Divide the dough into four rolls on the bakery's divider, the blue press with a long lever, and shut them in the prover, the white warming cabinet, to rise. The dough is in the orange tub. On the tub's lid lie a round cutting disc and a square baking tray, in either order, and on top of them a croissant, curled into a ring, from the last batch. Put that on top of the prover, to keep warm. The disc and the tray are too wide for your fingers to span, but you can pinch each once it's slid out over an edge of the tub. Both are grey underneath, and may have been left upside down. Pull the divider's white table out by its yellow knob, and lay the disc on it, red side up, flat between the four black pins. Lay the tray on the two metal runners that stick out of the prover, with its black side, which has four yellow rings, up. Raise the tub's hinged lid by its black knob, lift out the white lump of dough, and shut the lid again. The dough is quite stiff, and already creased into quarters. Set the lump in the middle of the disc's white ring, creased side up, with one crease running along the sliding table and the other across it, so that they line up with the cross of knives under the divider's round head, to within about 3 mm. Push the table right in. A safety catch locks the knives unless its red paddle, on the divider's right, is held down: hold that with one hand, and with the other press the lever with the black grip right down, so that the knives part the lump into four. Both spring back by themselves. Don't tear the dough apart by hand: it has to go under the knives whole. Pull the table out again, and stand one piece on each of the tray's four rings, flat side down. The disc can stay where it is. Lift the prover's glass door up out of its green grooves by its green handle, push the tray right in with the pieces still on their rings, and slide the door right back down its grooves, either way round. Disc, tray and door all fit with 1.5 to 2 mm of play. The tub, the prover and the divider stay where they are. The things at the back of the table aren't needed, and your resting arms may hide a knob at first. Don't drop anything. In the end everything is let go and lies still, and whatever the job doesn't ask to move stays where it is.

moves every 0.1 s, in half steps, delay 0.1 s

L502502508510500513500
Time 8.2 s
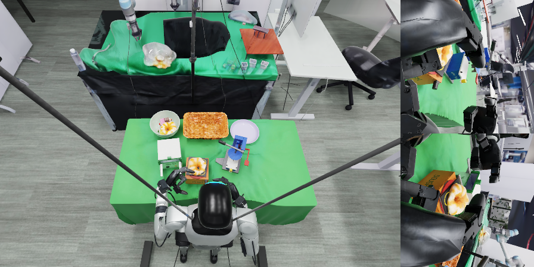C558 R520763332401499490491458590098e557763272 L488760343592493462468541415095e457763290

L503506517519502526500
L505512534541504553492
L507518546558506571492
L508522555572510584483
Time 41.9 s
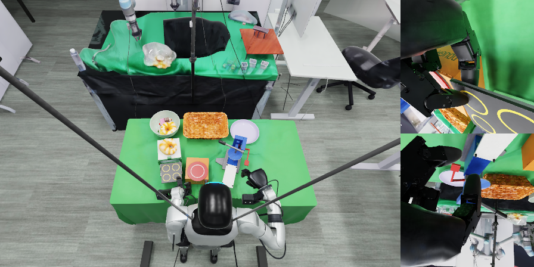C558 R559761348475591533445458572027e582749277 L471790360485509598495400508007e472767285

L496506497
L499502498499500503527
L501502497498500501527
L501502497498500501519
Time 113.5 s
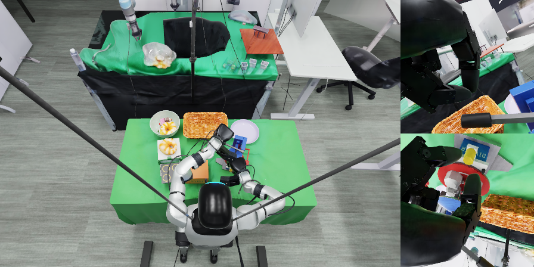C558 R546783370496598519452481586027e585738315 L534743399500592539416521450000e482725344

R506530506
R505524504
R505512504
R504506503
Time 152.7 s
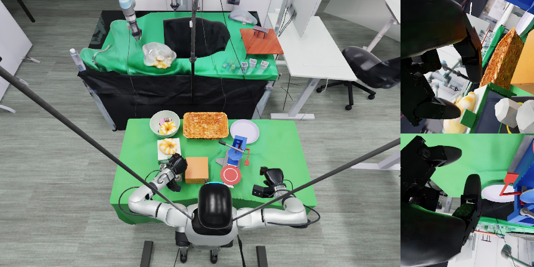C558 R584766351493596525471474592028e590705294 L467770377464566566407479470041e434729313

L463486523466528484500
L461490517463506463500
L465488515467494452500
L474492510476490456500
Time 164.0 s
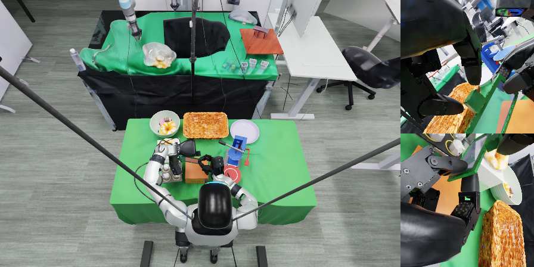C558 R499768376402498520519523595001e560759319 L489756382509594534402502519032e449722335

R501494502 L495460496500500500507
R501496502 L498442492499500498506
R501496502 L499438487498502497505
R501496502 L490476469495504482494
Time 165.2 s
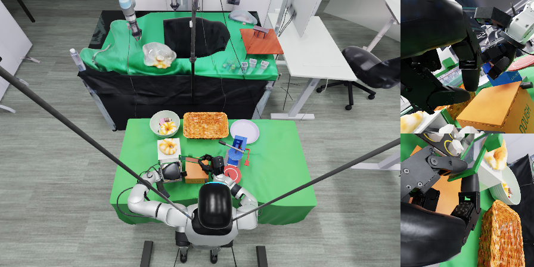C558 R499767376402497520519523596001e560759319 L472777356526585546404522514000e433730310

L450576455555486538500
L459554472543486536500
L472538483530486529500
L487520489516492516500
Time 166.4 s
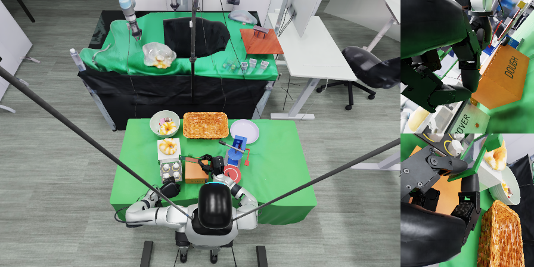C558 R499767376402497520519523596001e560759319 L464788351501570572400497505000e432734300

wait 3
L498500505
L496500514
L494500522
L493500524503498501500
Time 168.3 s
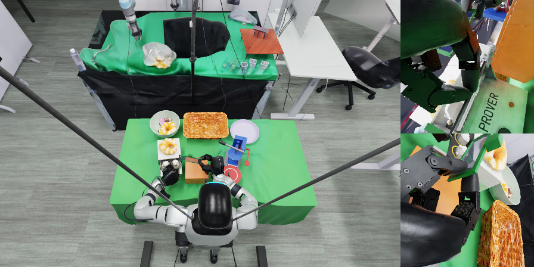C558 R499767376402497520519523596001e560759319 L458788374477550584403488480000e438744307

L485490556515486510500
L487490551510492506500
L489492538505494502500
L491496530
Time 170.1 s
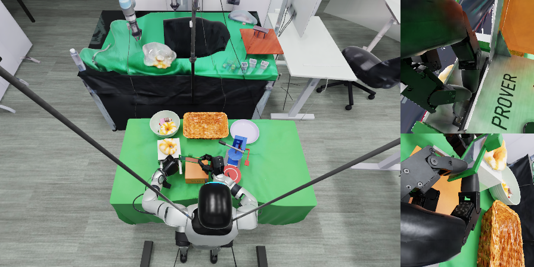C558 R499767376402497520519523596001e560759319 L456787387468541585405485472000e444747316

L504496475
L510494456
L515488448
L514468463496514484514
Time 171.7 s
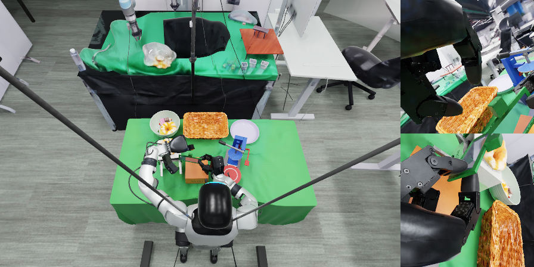C558 R499767376402497520519523596001e560759319 L484747383518593533402517505035e445721331

L529502486499524535505
L513500495501512518505
L504498500502504508505
L499494503503500501505
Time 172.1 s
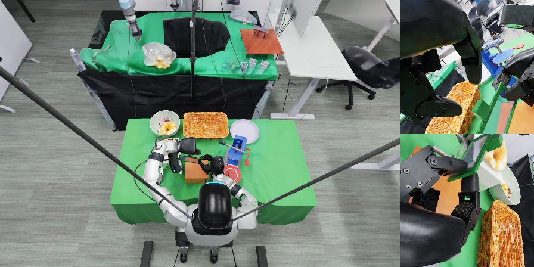C558 R499767376402497520519523596001e560759319 L489749380503596529402498519036e450718335

L502492503503500498505
L503490505
L503490505
L503490505
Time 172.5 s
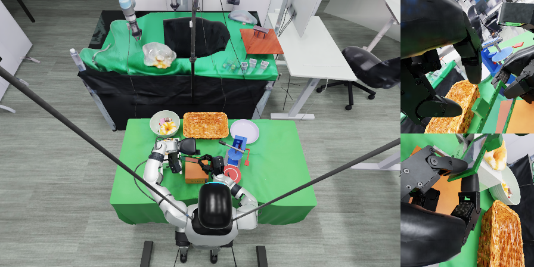C558 R499767376402497520519523596001e560759319 L488749380503596529402497520036e450718335

L502494503
L501496502
hold
hold
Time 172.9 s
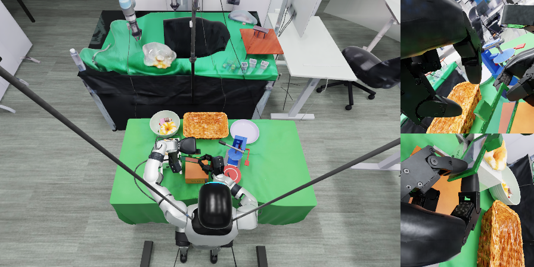C558 R499767376402497520519523596001e560759319 L489748380503595530402497519036e450718335

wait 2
L500516500
L500534500501498497500
L498544501
L501544502
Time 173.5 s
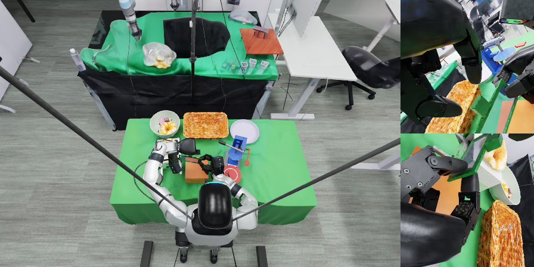C558 R499767376402497520519523596001e560759319 L488751380504595530402499518036e449720335

L501532502
L503526501
L502516499
L502510499
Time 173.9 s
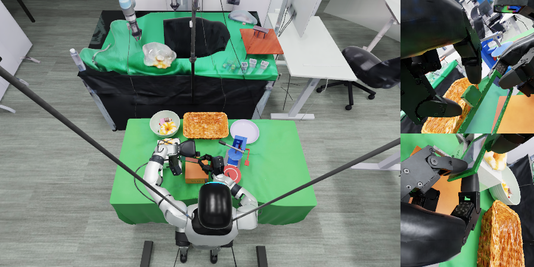C558 R499767376402497520519523596001e560759319 L488756381505595531402499518036e449722335

L501508497498502501471
L501506497497502502471
L501506497497500502480
L499504498499500503492
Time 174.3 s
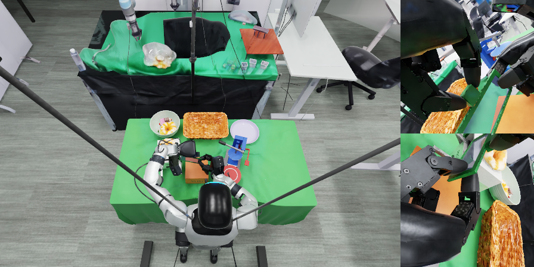C558 R499767376402497520519523596001e560759319 L489757381505595531402499518020e449723335

L501504497501500502492
L499504498500500500492
hold
hold
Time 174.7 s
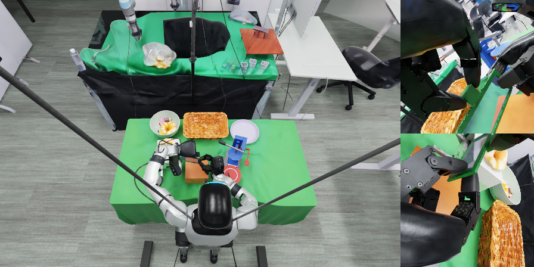C558 R499767376402498520519523596001e560759319 L489757381504595531402499518020e449723335

hold
R500500500500500500533
R500500500500500500533
R500500500500500500527
R500500500499500498518 L502496503
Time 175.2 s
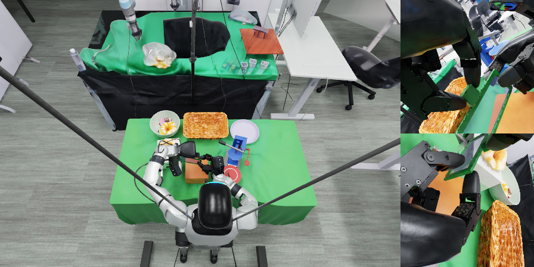C558 R499767376402497520519523596017e560759319 L488758380504595530402498519020e449723335

R525502495499500498512 L502496503
R548504492501500497509 L502496503
R558502489500500500507 L502496503
R551500488498498501506 L501496502
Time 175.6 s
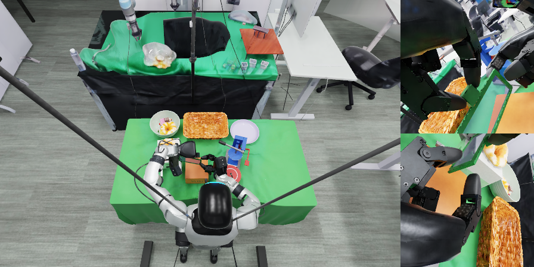C558 R505767375402499520519522596026e564758317 L488758380504595530402499519020e449723335

R530498492499498503505 L480498504503494498490
R514498497499500503505 L458498507507490496490
R503502498498502501505 L413500512517476493490
R502502499498502501505 L382502515524468494490
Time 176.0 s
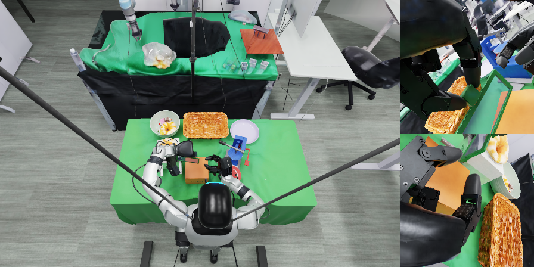C558 R509767374402498519518522596027e568757315 L483758381504594533401500513020e446723332

R502504499 L378504515529466498490
R502504499 L393504514530468501490
L423510510524476503490
L450514509518484504490
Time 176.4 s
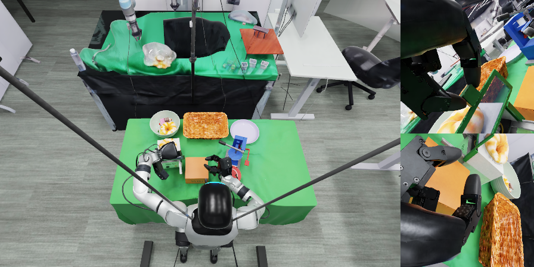C558 R509767374402498519518522596028e568757315 L462760383497588546400501492020e439723324

L479510507511492503490
L488504502504496503490
L493500499
L495502498
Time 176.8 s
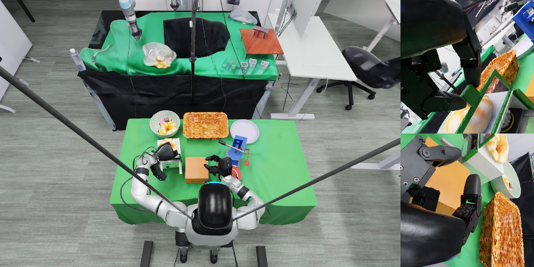C558 R510767374402498520519522596028e568757315 L459761384494585552401501488020e437724321

L495502498
L495502498
L496502497
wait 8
L501504502503498501490
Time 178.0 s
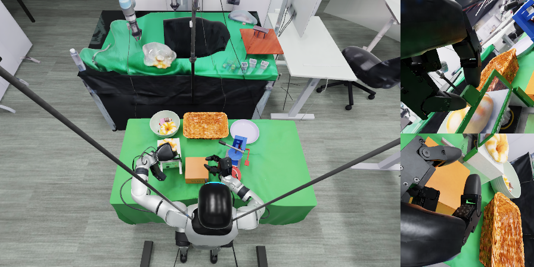C558 R510767374402498520519522596028e568757315 L458761384493586551401500487020e437724321

L501508502
L501510502
L501510502
L503514501
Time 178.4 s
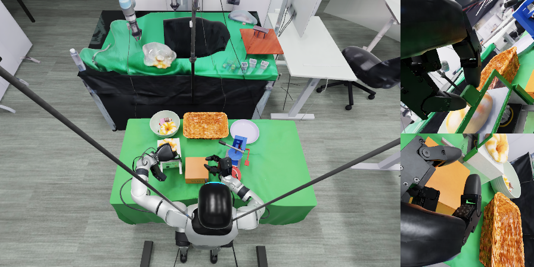C558 R510767374402498520519522596028e568757315 L458762384492585552401500486020e437725321

L503518501
L503512501
L500508500
L500506500
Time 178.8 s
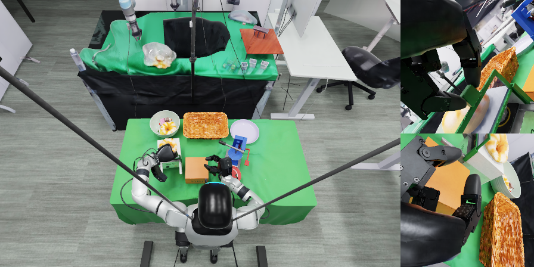C558 R510767374402498520519522596028e568757315 L458764384493585553401500486020e437726321

L500504500
L500504500
L500504500
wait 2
L500512500
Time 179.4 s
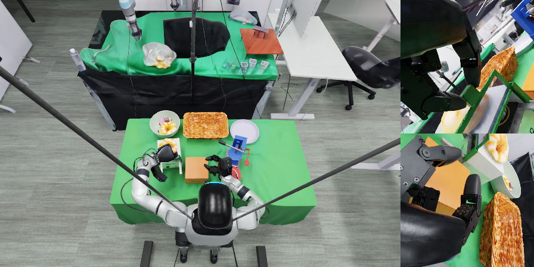C558 R510767374402498520519522596028e568757315 L458765384493585552401500486020e437726321

L500524500
L500534500
L500538500
L499532503
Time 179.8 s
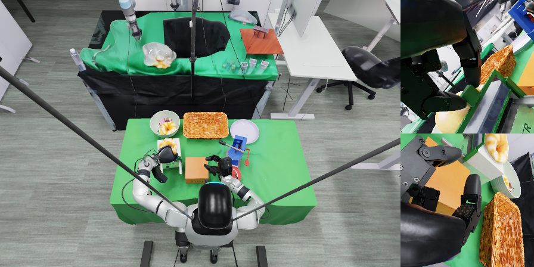C558 R510767374402498520519522596028e568757315 L458769384493585552401500486020e438728322

L498526501
L498520501
L500518500500498500490
L500512500
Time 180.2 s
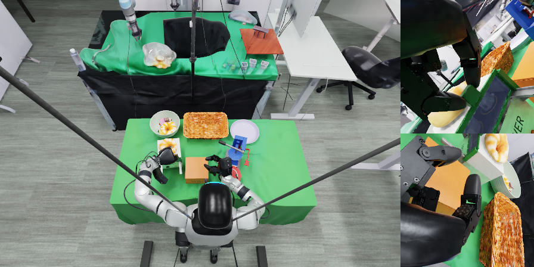C558 R510767374402498520519522596028e568757315 L458773384493585552401500486020e439730322

L500506500
L502504499498500501526
L502504499498500501526
L502504499498500501518
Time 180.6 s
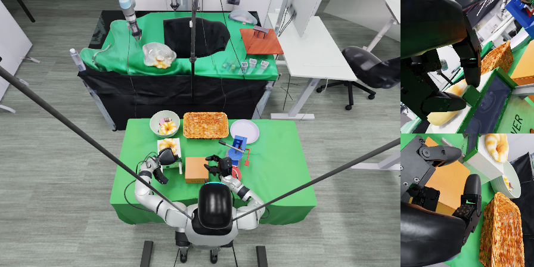C558 R510767374402498520519522596028e568757315 L458774385493585552401500486024e439731322

L500502500500500500513
L500502500500500500509
L499500498500500500507
L501500497500500500506
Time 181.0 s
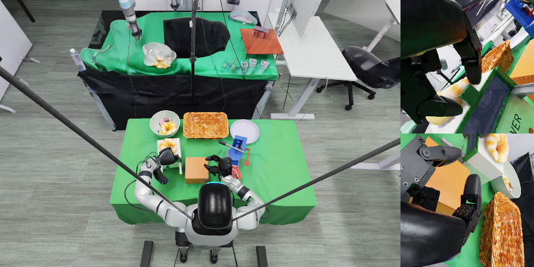C558 R510767374402498520519522596028e568757315 L458774385492585552401500485034e439731322

L499500498500500500505
L500498500500500500505
L498498501500500500505
L498498501500500500505
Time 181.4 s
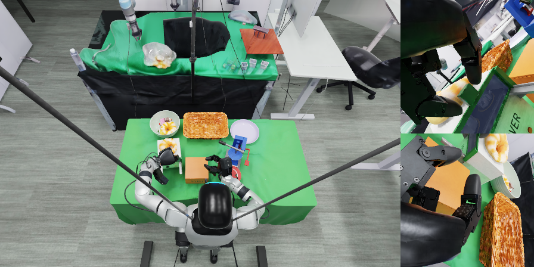C558 R510767374402498520519522596028e568757315 L458775384492585552401500486036e439730322

L502480495500500500505
L503460489500500500505
L508450486
L512454484
L510474490
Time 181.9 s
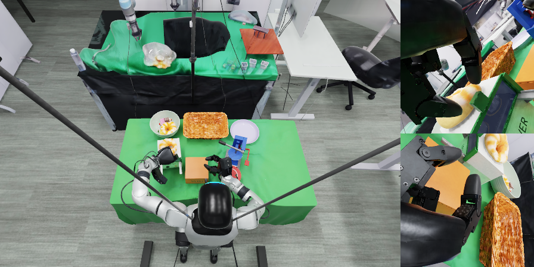C558 R510767374402498520519522596028e568757315 L457767382491585552401499485036e437727320

L509488495
L506498499
L504500500
L504500500
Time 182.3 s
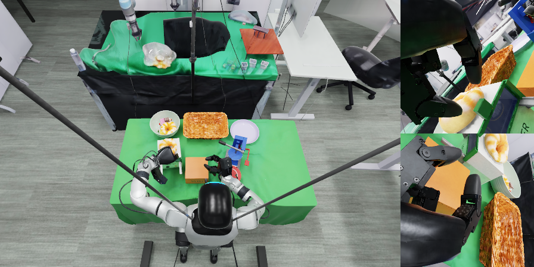C558 R510767374402498520519522596028e568757315 L458766382491585552401499485036e436726319

hold
hold
hold
hold
hold
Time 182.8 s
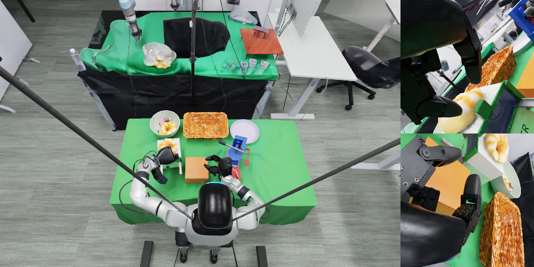C558 R510767374402498520519522596028e568757315 L458766382492585552401500485036e436726319

hold
hold
hold
hold
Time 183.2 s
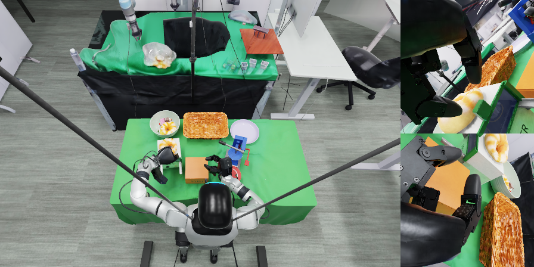C558 R509767374402498520519522596028e568757315 L459766382492585552401500485036e436726319

hold
hold
hold
hold
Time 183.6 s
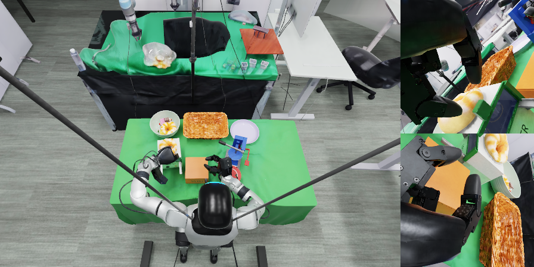C558 R510767374402498520519522596028e568757315 L459766382492585552401500485036e436726319

hold
hold
hold
hold
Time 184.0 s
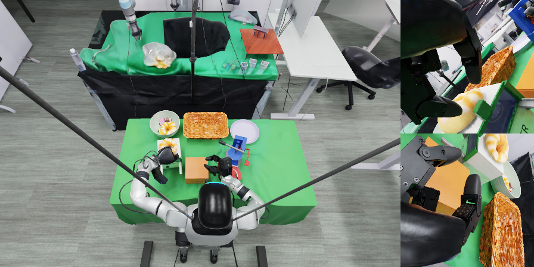C558 R509767374402498520519522596028e568757315 L459766382492585552401500485036e436726319

done
